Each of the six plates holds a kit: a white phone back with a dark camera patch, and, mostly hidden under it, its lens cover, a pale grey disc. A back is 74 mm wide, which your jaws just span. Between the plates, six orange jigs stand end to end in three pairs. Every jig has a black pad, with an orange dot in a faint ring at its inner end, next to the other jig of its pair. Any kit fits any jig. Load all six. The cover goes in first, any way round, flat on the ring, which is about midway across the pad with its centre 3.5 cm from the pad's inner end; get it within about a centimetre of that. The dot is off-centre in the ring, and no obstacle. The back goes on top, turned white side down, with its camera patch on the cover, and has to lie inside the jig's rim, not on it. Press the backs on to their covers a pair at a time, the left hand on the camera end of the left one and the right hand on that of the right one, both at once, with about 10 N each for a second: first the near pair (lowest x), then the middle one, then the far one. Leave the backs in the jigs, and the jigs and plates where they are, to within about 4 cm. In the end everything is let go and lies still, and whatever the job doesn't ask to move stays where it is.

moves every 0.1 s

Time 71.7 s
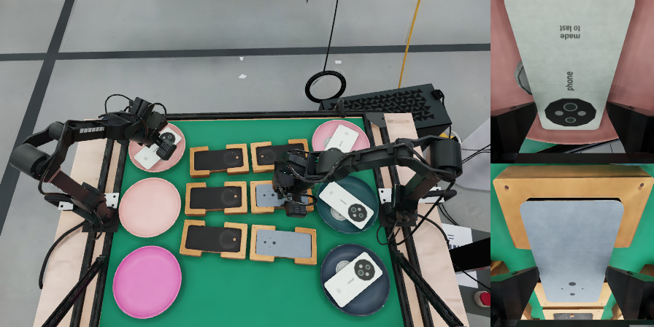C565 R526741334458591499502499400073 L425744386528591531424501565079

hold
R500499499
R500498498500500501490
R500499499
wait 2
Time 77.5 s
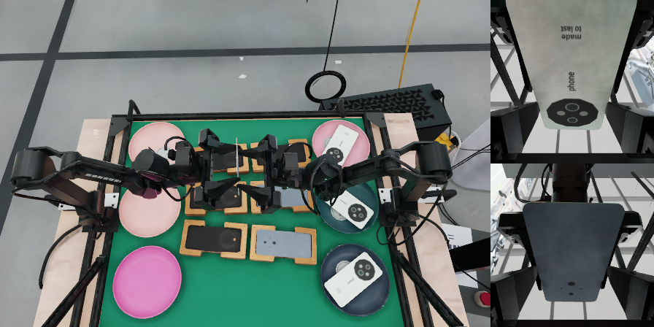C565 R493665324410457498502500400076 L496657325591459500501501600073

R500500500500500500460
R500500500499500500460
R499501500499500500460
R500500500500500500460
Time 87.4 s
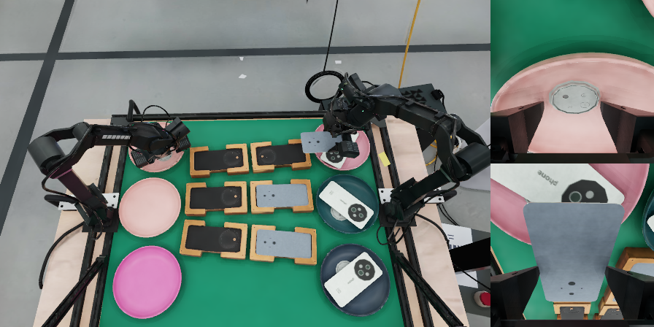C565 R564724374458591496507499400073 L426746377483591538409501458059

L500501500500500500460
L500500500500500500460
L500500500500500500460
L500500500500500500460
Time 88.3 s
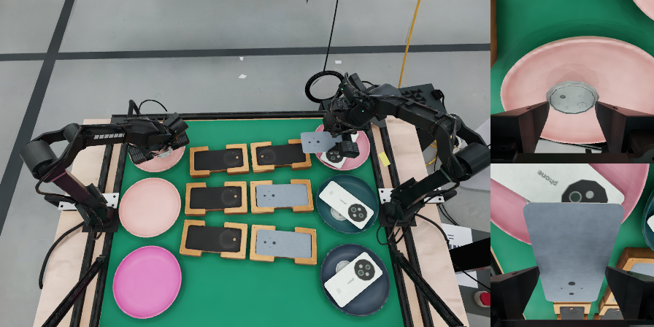C565 R564724374458591496507499400073 L426738377483591537409500458052

L500483501
L500494500
hold
hold
L504499501500501500490
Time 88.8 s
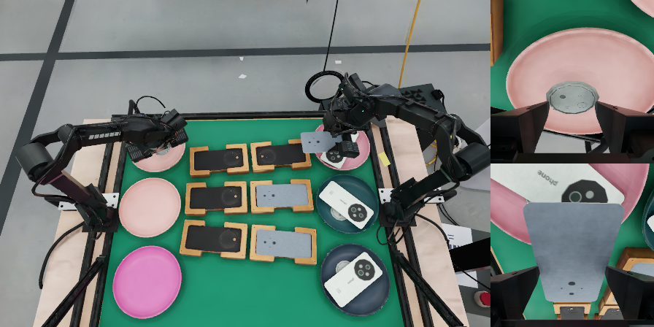C565 R564724374458591496507499400073 L426735377483591537409501458052

L513498504499505500490
L527495508499511499490
L540494509498516499490
L552493510498521500490
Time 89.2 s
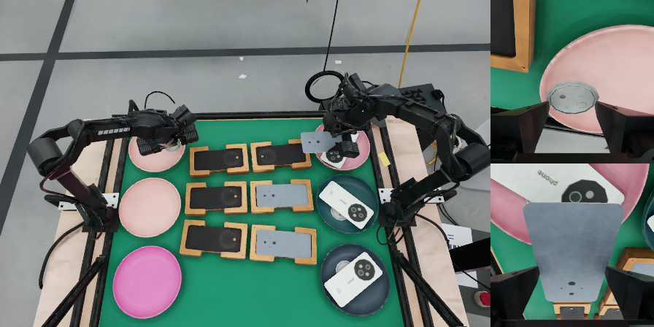C565 R564724374458591496507499400073 L438733380490592538404501473052

L561493510498524500490
L568494507499528499490
L574496503499530499490
L577498499500532499490
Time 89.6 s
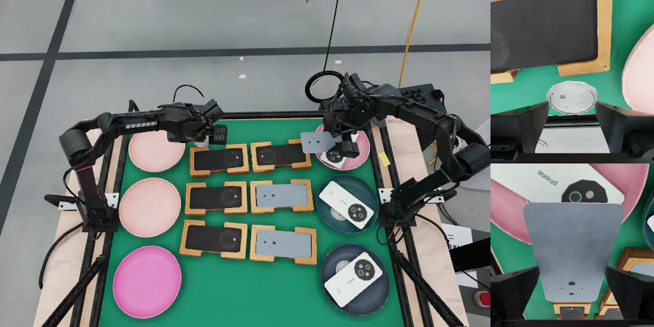C565 R564724374458591496507499400073 L465732383506593536401501512052

L578500495500532499490
L576503490501532500490
L573504485502532499490
L566505482503530499490
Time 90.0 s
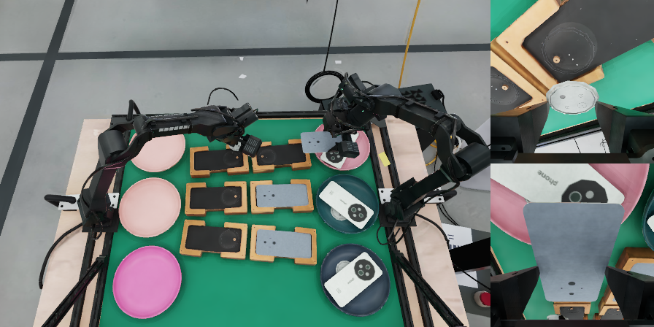C565 R564724374458591496507499400073 L495734379522593531416502554052

L558507480502527499490
L550506480503523498490
L540505482502519498490
L529505485502515499490
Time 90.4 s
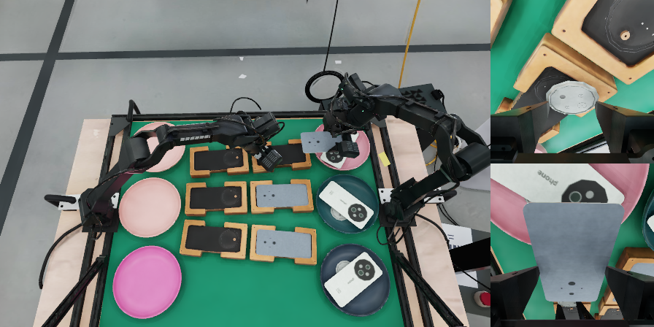C565 R564724374458591496507499400073 L512737373532591526434502575052

L517502492501509499490
L506501497501503500490
hold
hold
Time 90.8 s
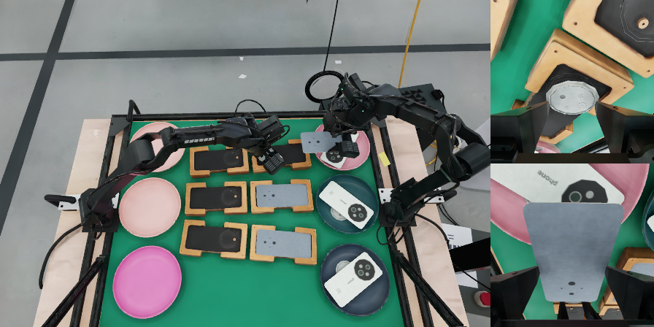C565 R564724374458591496507499400073 L516738371534591524440501580052

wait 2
L500501500
L500503500
L499505501
L499505501
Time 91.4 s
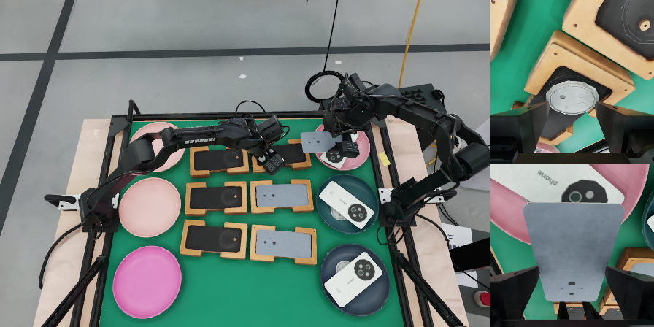C565 R564724374458591496507499400073 L516739371534591524440501580052

L500504500
L500505500
L499506500
L499504501
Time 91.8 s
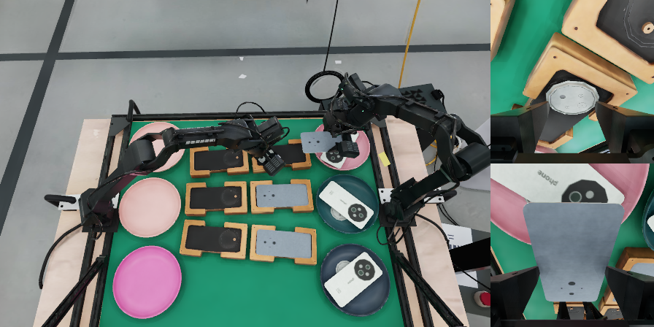C565 R564724374458591496507499400073 L516740371534591524440501580052

L500504500
L500503500
L499504500
L499504500
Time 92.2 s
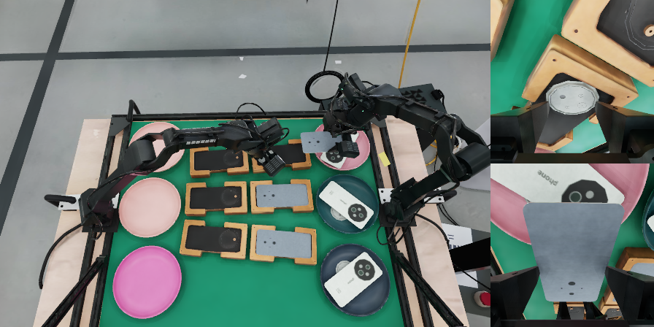C565 R564724374458591496507499400073 L516741371534591524440501580052

L500503500
L500500500
L500500500
hold
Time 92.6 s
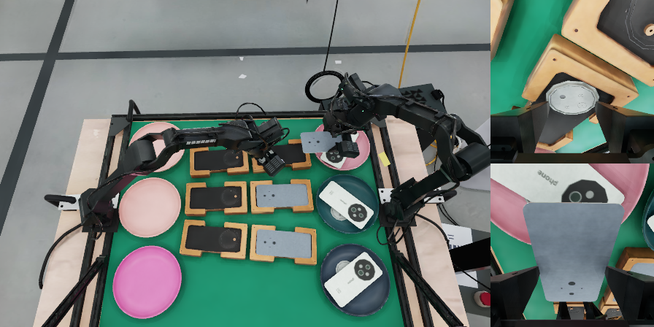C565 R564724374458591496507499400073 L516741371534591524440501580052

hold
hold
L500501500500500500514
L499501500500500500508
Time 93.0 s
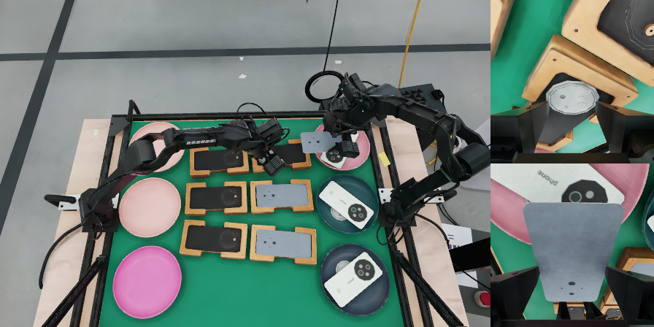C565 R564724374458591496507499400073 L516741371534591524440501580053

L500501500500500500506
hold
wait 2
L500490500
L500480500
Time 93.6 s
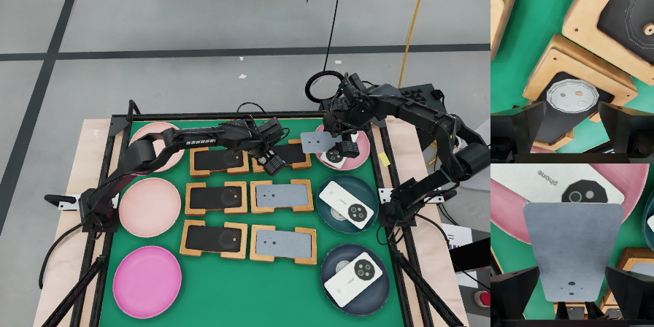C565 R564724374458591496507499400073 L516741371534591524440501580060

L498474493502502493500
L496473486505505485500
L494472480506506481519
L493470479505506481519
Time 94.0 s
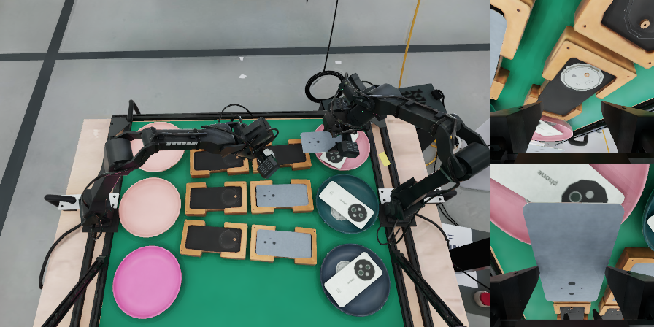C565 R564724374458591496507499400073 L514729365552581527446507584072

L493468479505506482512
L493469478506507482500
L492470479506506482500
L492470478506506482500
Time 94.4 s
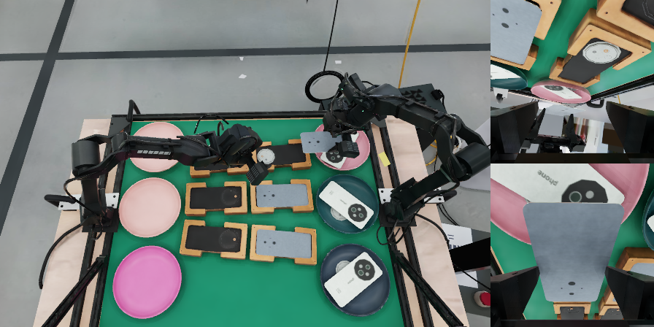C565 R564724374458591496507499400073 L512717357572564528455512589078

L492469478505506482500
L492468478505507481500
L492469479506506482500
L492469479506506482500
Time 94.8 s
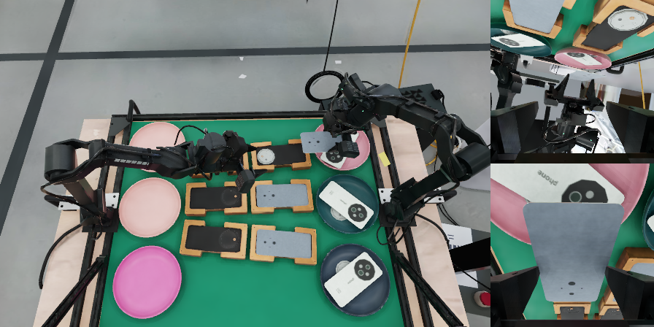C565 R564724374458591496507499400073 L509704348588541525467515593078

L492469478506506482500
L492468478506506482500
L492469478505506482500
L491469478505507482500
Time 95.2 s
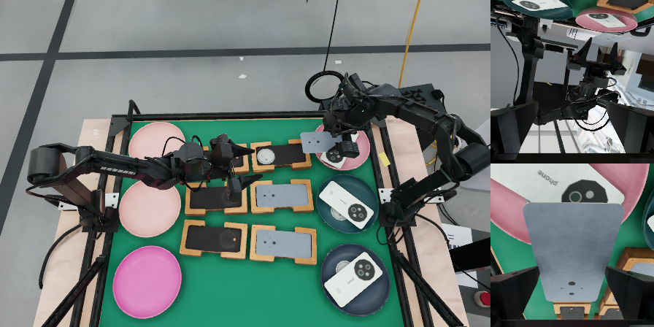C565 R564724374458591496507499400073 L507692340597516520478514597078

L491469478506506481500
L491468478506506481500
L491469478505506482500
L491471481505506482500
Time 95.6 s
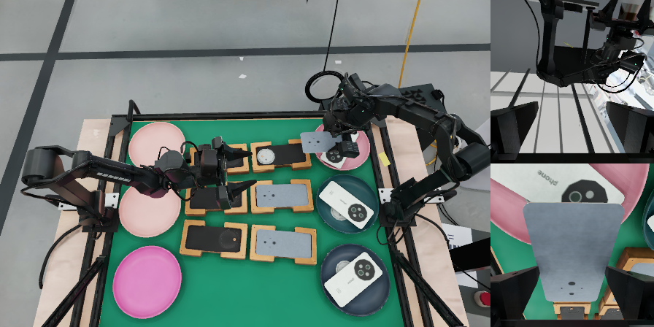C565 R564724374458591496507499400073 L504681332599493513488511599078

L492474482506506481500
L493477483506506482500
L494481487506506482500
L495485489506506482500
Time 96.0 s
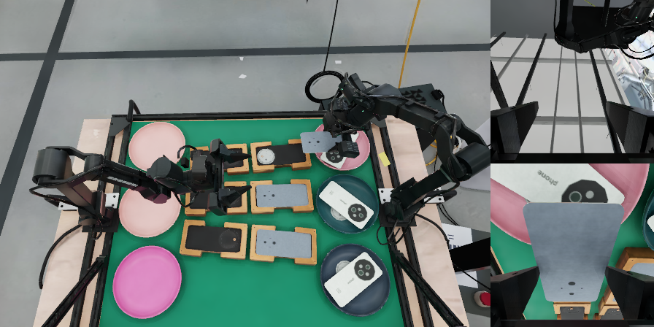C565 R564724374458591496507499400073 L502671325593464501500503600078

L497493494504504489500
L499497498501502496500
hold
hold
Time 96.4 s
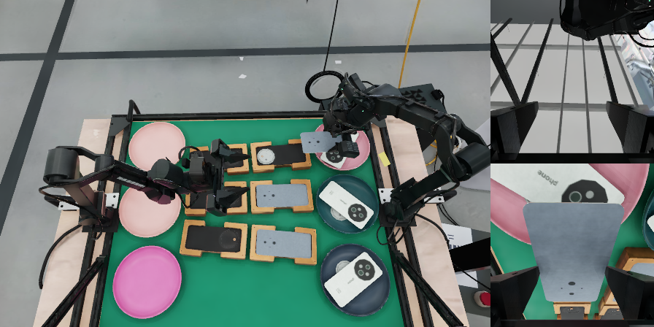C565 R564724374458591496507499400073 L501670324591458498502501600078

hold
hold
R491502502
R466510506
R435519506500500499490
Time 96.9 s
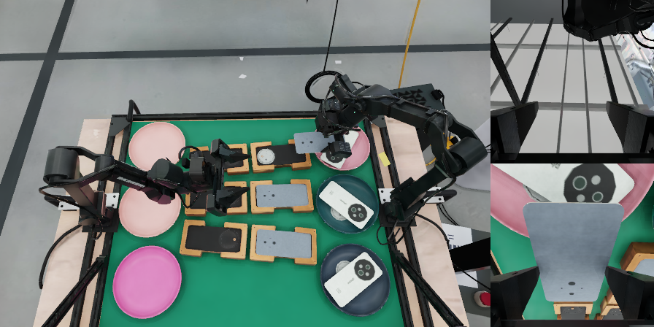C565 R558726375458591496508499400073 L501670324591458498502501600078

R416525500
R418527490500499500490
R443521488
R476510493
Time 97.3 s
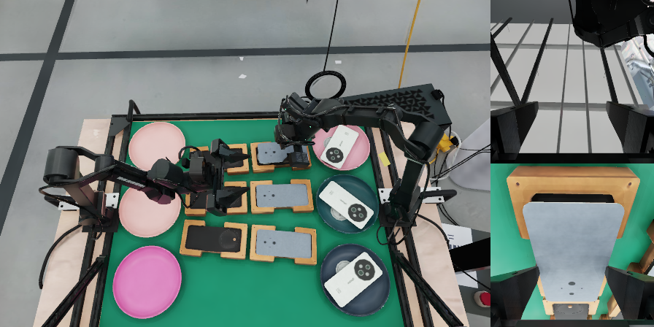C565 R528736371459591496509499400073 L501670324591458498502501600078

R495502499
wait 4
R500502500
R500503500
R500505500
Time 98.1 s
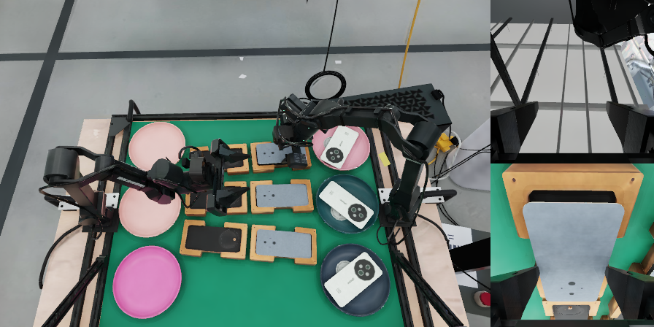C565 R528737371459591496508499400073 L501670324591458498502501600078

R500505500
R500503500
R500504500
R500505500
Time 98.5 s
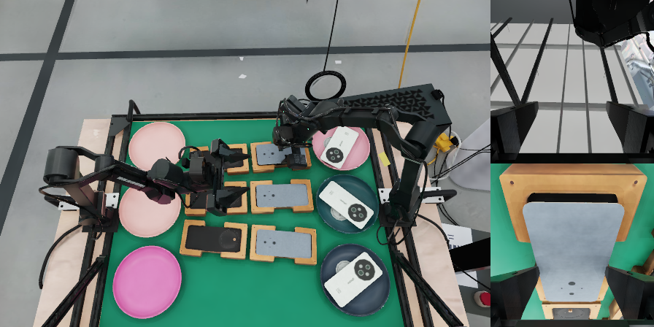C565 R527739371459591496508499400073 L501670324591458498502501600078

R500505500
R501505500
R500503500
R500503500
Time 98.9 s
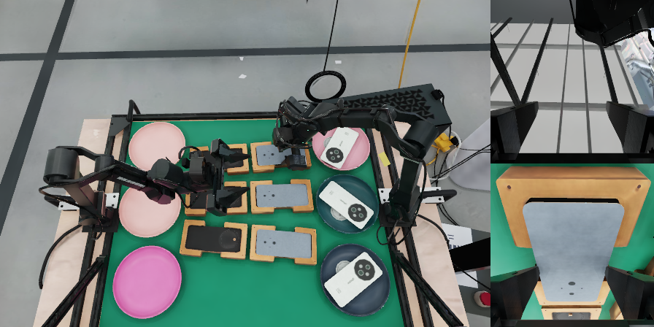C565 R528740371459591496508499400073 L501670324591458498502501600078

R500503500
R501504500
R501504500
R500500500
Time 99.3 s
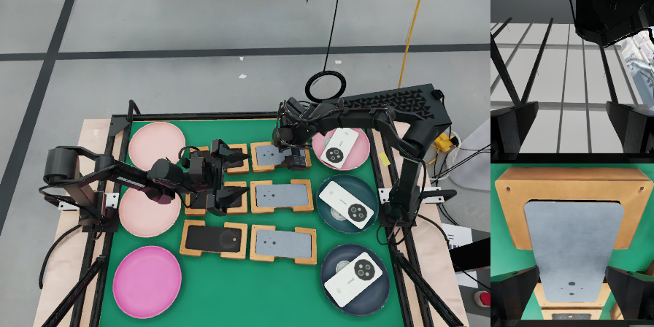C565 R527741371459591496508499400073 L501670324591458498502501600078

R500500500
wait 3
R500500499
R501499499
hold
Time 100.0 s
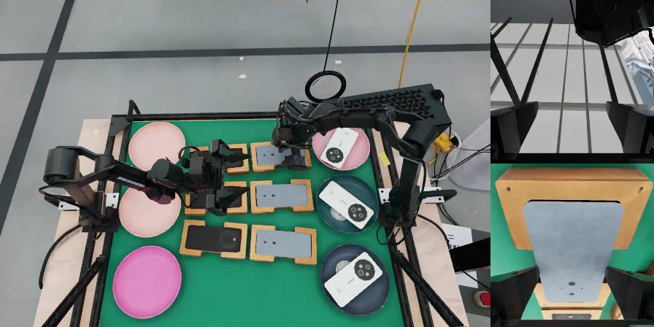C565 R528741371459591496508499400073 L501670324591458498502501600078

hold
hold
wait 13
R499500499500500501514
R500500500500500501508
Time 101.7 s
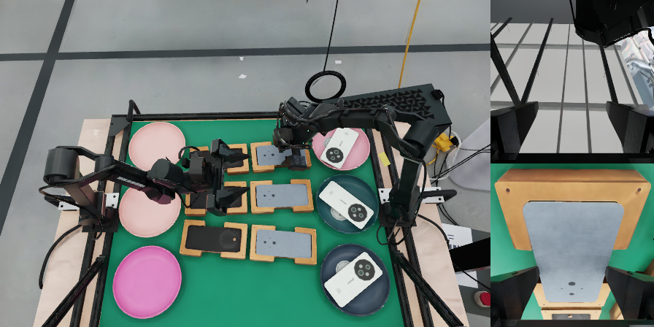C565 R528741371459591496508499400076 L501670324591458498502501600078

R500500501500500500507
hold
hold
hold
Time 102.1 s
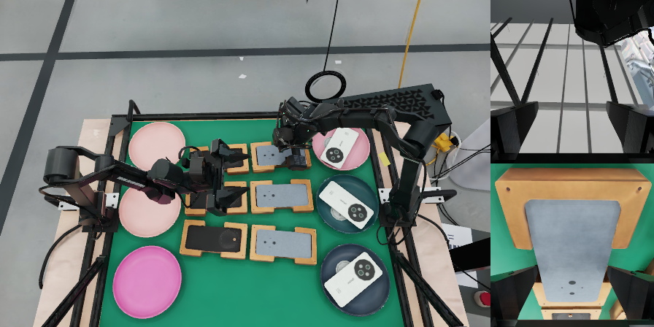C565 R528741371459591496508499400079 L501670324591458498502501600078

hold
R500491500
R500482500
R499473500
R500468500
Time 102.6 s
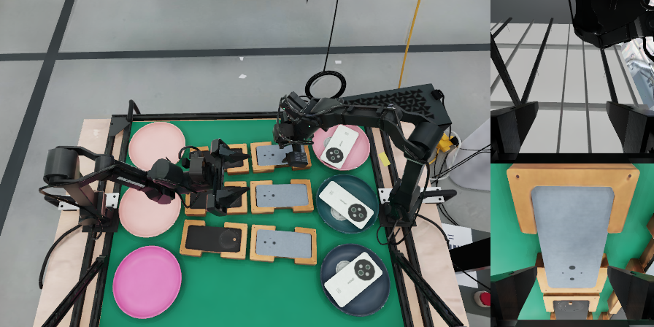C565 R528733371459591496508499400079 L501670324591458498502501600078

R500479500
R499492499
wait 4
R502501501
R505502502501498500500
